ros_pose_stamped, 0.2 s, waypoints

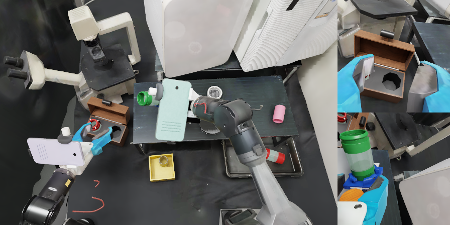R 378 -49 269, 55 49 -68, 83 -19 53, 63. L 324 188 185, 85 -26 -46, -18 -96 21, 60. Camera 57 -44 910, 40 -2 -92, -5 -100 0
right_pose: {position: {x: 0.3780, y: -0.0489, z: 0.2690}, orientation: {x: 0.658, y: 0.637, z: 0.401, w: 0.014}}
right_gripper: {position: 0.0629}
left_pose: {position: {x: 0.3239, y: 0.1877, z: 0.1852}, orientation: {x: 0.853, y: -0.022, z: 0.503, w: 0.137}}
left_gripper: {position: 0.0600}

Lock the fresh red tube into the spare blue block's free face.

right_gripper: {position: 0.0218}
left_pose: {position: {x: 0.3289, y: 0.2116, z: 0.1606}, orientation: {x: 0.860, y: -0.042, z: 0.497, w: 0.103}}
left_gripper: {position: 0.0628}
